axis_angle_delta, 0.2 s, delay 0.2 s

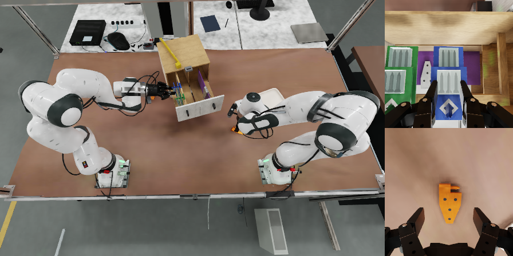R 241 -302 68, 0 0 -100, 88 -48 0, 77. L 429 130 223, 26 -87 -43, 96 28 0, 34. Camera -274 -8 1192, 41 1 -91, -1 -100 -2

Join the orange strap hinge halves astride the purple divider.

right position: 0.0 0.0 0.0; rotation: -0.76 -0.64 0.12 0.1; gripper: 7.8
left position: -0.2 0.4 0.1; rotation: 0.32 -0.55 -0.77 0.2; gripper: 4.8
